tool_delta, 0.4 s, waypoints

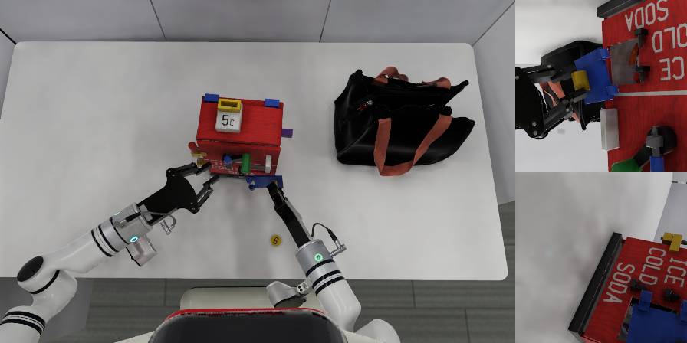R 36 760 156, -40 35 84, -42 -89 17, 26. L -90 663 169, 83 2 56, -56 -6 82, 21. Camera 866, 0 97 25, 100 0 0

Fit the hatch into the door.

R507504513488492506474 L500500500500500500501
